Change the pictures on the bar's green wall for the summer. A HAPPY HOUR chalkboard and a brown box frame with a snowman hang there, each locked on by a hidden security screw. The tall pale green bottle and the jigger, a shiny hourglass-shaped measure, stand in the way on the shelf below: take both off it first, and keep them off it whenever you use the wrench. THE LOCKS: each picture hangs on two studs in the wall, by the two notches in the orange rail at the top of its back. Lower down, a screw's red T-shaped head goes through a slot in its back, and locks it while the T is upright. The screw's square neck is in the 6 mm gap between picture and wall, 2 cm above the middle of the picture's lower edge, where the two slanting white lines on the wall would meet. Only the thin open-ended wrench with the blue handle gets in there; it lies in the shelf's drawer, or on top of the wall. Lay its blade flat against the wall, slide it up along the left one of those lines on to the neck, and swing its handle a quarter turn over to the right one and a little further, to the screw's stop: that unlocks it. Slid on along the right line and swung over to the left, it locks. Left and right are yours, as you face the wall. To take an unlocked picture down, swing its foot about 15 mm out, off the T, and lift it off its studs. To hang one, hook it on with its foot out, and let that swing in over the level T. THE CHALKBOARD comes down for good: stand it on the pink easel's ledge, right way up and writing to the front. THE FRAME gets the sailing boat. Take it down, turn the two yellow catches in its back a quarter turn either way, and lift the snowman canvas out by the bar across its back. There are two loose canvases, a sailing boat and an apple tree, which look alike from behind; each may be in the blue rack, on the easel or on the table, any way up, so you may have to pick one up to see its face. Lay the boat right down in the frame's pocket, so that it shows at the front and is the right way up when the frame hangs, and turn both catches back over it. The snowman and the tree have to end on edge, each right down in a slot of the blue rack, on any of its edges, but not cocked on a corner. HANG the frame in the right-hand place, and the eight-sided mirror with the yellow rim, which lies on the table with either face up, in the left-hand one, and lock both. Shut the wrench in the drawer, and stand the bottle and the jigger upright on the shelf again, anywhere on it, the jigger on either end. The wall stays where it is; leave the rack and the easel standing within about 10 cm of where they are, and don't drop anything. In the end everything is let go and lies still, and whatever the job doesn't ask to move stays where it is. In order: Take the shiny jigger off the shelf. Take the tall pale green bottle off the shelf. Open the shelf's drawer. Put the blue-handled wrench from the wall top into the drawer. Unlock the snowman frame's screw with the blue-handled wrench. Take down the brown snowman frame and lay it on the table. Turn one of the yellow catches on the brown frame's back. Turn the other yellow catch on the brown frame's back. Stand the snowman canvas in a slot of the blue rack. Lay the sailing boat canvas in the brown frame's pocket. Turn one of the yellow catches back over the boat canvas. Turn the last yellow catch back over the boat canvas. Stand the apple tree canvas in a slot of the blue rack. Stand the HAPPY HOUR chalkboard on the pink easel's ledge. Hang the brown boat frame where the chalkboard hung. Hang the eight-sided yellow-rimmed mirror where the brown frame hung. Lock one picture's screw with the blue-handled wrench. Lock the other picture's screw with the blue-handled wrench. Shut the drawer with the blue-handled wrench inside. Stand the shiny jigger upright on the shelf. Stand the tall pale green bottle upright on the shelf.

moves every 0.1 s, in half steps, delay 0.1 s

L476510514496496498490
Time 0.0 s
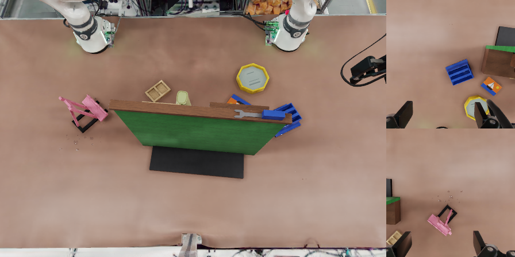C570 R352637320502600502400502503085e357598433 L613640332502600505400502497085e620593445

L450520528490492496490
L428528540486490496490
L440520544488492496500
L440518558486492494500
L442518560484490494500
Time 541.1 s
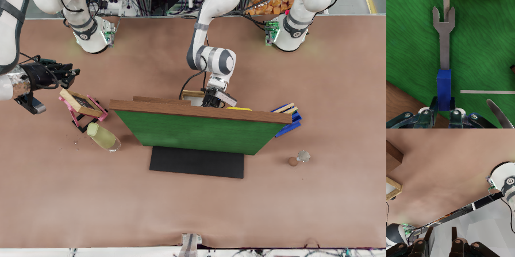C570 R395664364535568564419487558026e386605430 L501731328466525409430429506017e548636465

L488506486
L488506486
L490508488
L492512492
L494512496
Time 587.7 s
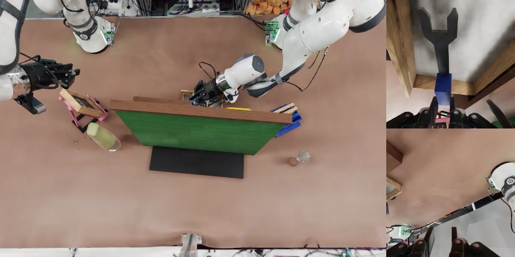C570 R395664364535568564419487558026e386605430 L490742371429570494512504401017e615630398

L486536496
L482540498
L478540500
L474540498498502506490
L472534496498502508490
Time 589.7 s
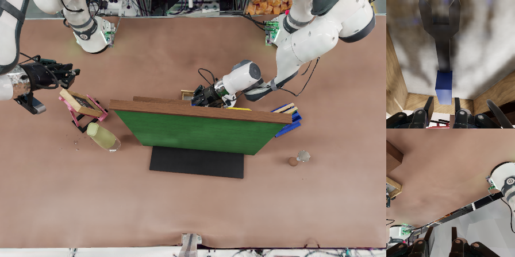C570 R395664364535568564419487558026e386605430 L489753370428569494512503401030e611637394

hold
L506496500
L506494500
L506494502
L506494502
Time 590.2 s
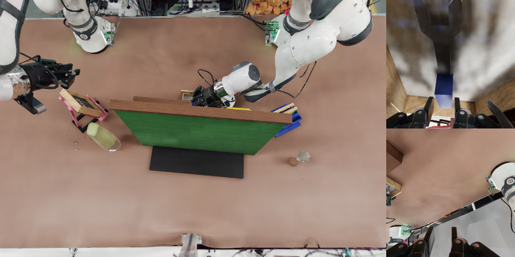C570 R395664364535568564419487558026e386605430 L488754370427568494511503401030e611640393

L506494502
L506494502
L506494502
L506494504
L504494504
L504494506
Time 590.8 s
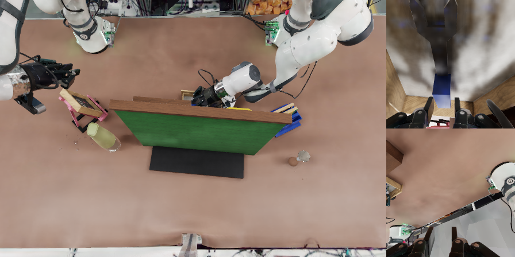C570 R395664364535568564419487558026e386605430 L488754369427568494512503401030e611640393

L504496506
L504498506
L504498504
L504500502
hold
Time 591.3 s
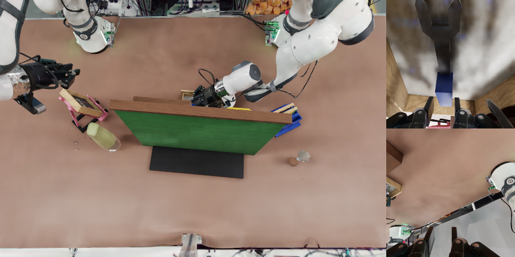C570 R395664364535568564419487558026e386605430 L489753370427568494511503401030e611639394

hold
hold
hold
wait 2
L500502498502500490500
L500502498502500480500
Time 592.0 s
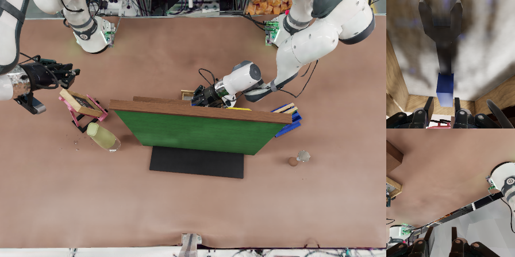C570 R395664364535568564419487558026e386605430 L489754371428569495511504401030e611637395

L500502494502498472500
L498498490500498466500
L494496488498498464500
L492496486496498464500
L492496484496498466500
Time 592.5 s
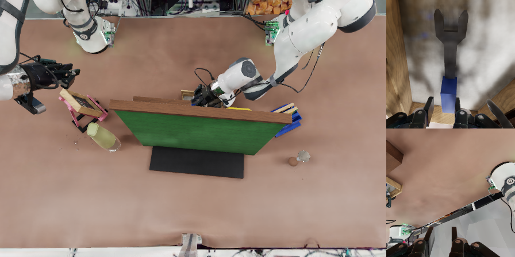C570 R395664364535568564419487558026e386605430 L491755372441581498511505401030e606630400

L492498482498498466500
L492500484498498468500e420458566
L492502484500498468500e420468564
L490504488498500468500
L486502490498502468500
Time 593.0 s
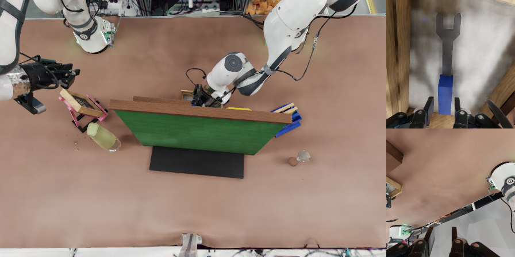C570 R395664364535568564419487558026e386605430 L493754371462593498513503401030e594620411

L484502490498502480500
L482504490500502490500
L486508492
L490514492e478510504
L488514494e478510504
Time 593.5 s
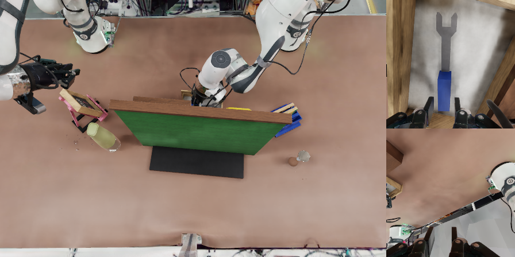C570 R395664364535568564419487558026e386605430 L493753370471596497513501401030e588617417

L486512496
L482510500
L484508500
L490510498
L496510496
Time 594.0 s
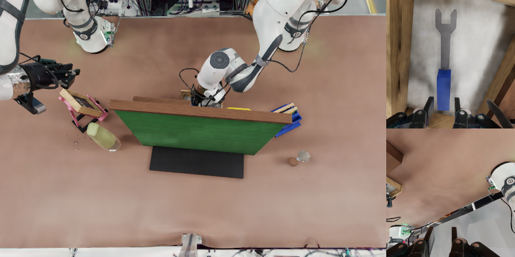C570 R395664364535568564419487558026e386605430 L491753370471596497512501401030e586618418

L498510496
L500510498
L498506500
hold
hold
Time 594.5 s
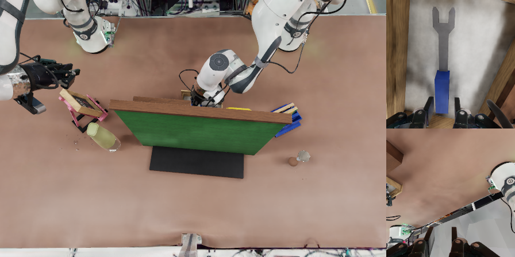C570 R395664364535568564419487558026e386605430 L491755369471596498512501401030e586619417

L498496500
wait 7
L500498504500502500500
L502498504500506500500
L502498504
L504498502
L506498500500502500469
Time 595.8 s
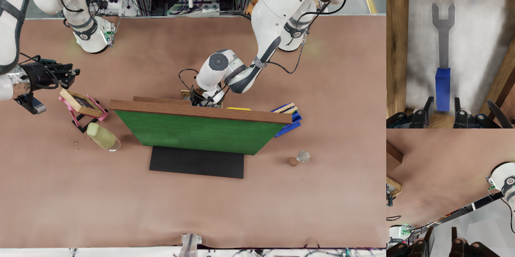C570 R395664364535568564419487558026e386605430 L490755370471596498510501400030e586619417

L506500500500502500469
L506500500500502500471
L506500500500500500482
L506500502500500500482
L506502504500500498482
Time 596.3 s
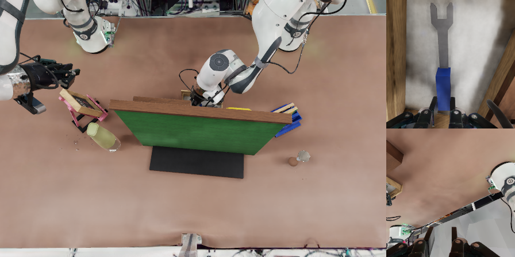C570 R395664364535568564419487558026e386605430 L490754369470595498510501400018e586619417

L504502504
L502500504
L502500504
L502500504
L502476502
L502450502
L504426502
L506406500
L510396498e526442554
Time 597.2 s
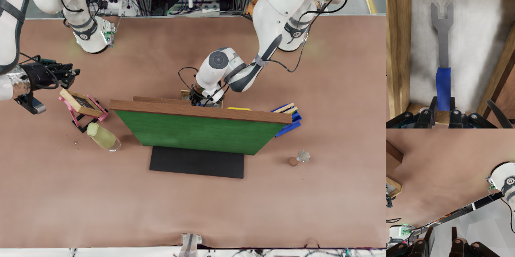C570 R395664364535568564419487558026e386605430 L489749370470596498508501400017e588616419

L514396500e526442558
L514424502
L510452506
L506478506
L502490506
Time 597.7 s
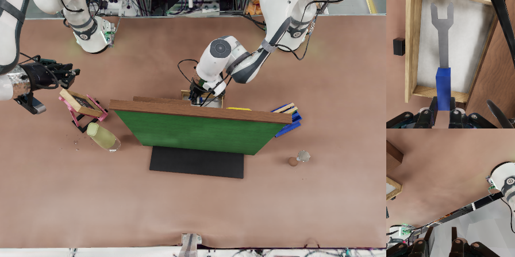C570 R395664364535568564419487558026e386605430 L490737369471596498509500400017e591610425

L500494504
L498492502
L498490502
L500490500
L502492498
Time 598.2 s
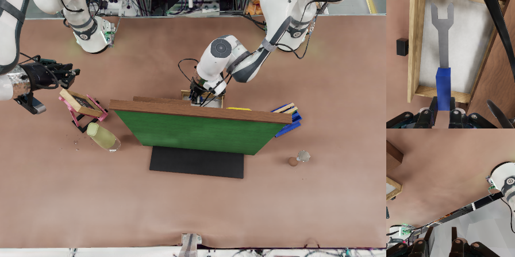C570 R395664364535568564419487558026e386605430 L490737370471596499509501400017e591609425

L504494498
L504498496
L504502498
hold
hold
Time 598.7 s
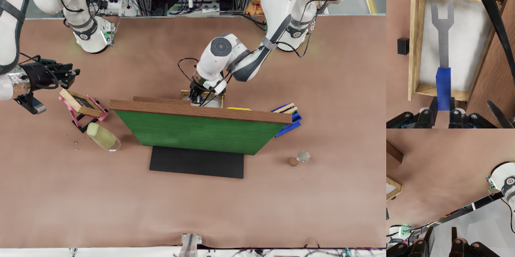C570 R395664364535568564419487558026e386605430 L491736370471596498509501400017e591609426

hold
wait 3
L496478506490508506490
L496456512480514512490
L494450526458528522490
L496450544440540530490
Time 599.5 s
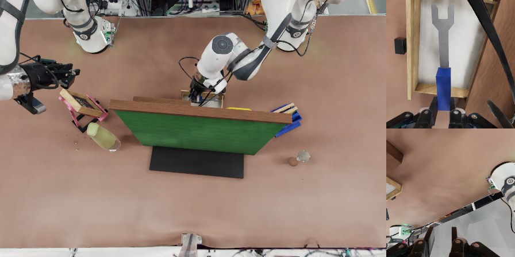C570 R395664364535568564419487558026e386605430 L490733370468594494505495400017e591608428

L494460558428552532490
L488468568422560528490
L452470562430566508490
L410470555436568490490
L368468539450564468490
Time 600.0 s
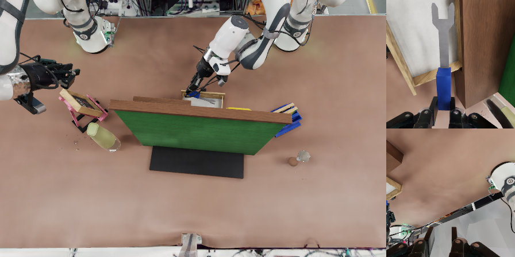C570 R395664364535568564419487558026e386605430 L485727379447579469472450418017e587604440

L344468521458558454490
L350486501458558438490
L364504483454558430490
L404536465444562426490
L440560450436566424490
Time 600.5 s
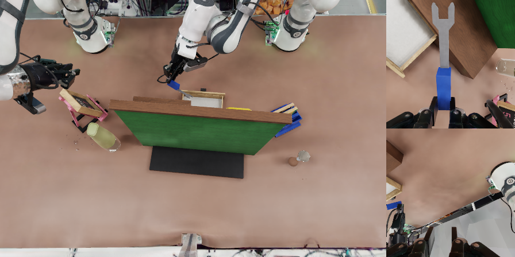C570 R395664364535568564419487558026e386605430 L466720384463586467432450446017e576606454

L458574438428558434490e382596565
L464574434420552446490e381612591
L446562436420534472490
L422550444420522496490
L404540451428508518490
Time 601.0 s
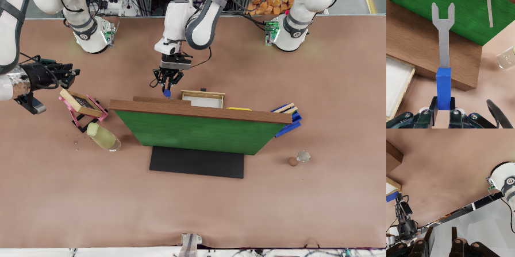C570 R395664364535568564419487558026e386605430 L462728376477577441408463487017e560620467

L396534455434502530490
L392532459440498538490
L392534463446496542490
L396536465450494542490
L402540469452494542490
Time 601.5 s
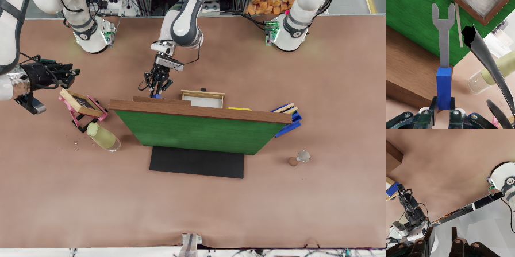C570 R395664364535568564419487558026e386605430 L447727369469547417420440496017e546650488

L430544476464498528490
L456546486476502512490e496642498
L480546490486504500490
L498538488492504496490
L506534488492502492490
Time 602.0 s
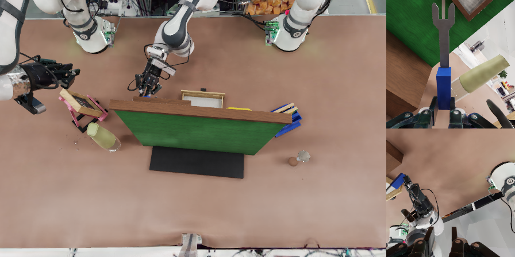C570 R395664364535568564419487558026e386605430 L436728366465528411432426504017e543675492

L508536490494502490490
L508538492494502492490
L506534494496502494490
L502522496
L498510496
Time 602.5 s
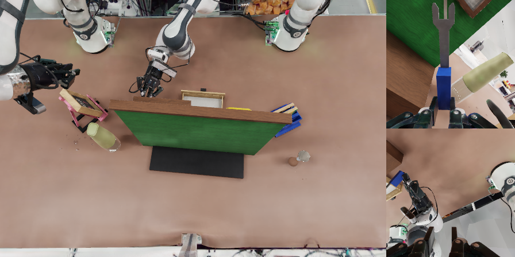C570 R395664364535568564419487558026e386605430 L438733365465527410429430507017e544679492

L496498498
L496492498
L498494498
hold
hold
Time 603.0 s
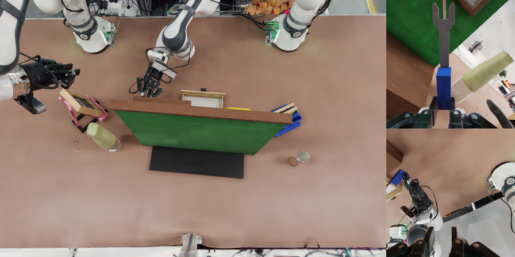C570 R395664364535568564419487558026e386605430 L437733365465526410430429508017e544681491

hold
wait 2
L500504486
L498506468
L498508454
L494508444
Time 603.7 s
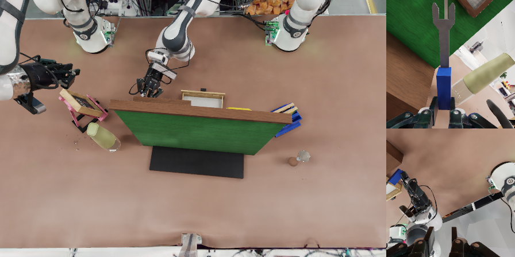C570 R395664364535568564419487558026e386605430 L437733363465526410430429507017e543681490

L492510442
L490510444
L490512448
L490512450
L490512454498504496490
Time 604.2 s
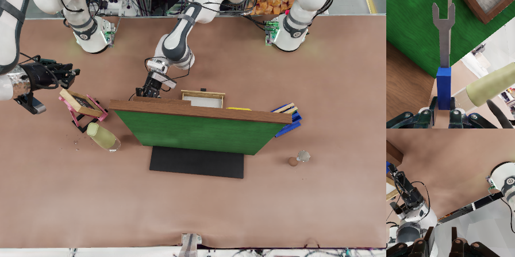C570 R395664364535568564419487558026e386605430 L437733352466527410432427504017e541681480

L490512456498504496490e498526454
L490510472496506494490e500524468
L490510476496506494490
L492508478496504494490
L492504478494504496490
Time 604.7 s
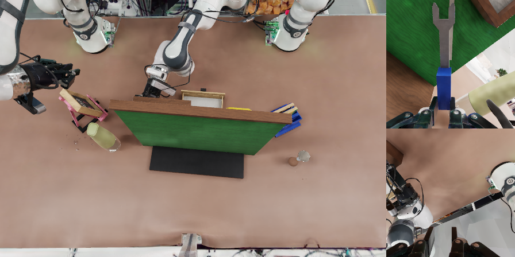C570 R395664364535568564419487558026e386605430 L437734344465528410432427504017e541682473

L492504484494504496490
L494504484494504496490
L494504486494504496490
L494504484496504496490
L494502482496504496490
